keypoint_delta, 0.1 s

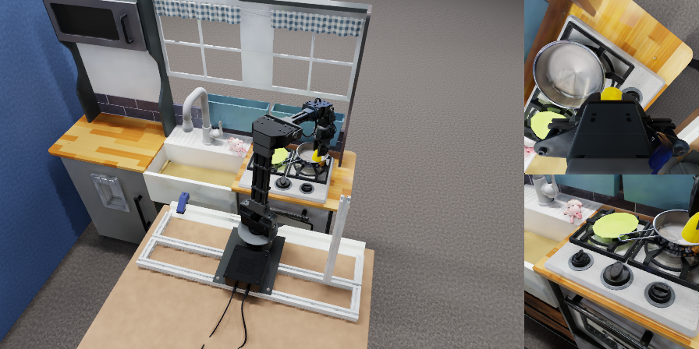R 179 775 898, 1 100 2, 32 2 -95, 25. Camera 895, 0 70 71, 100 0 0

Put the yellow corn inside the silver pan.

R492508552511499490489499508
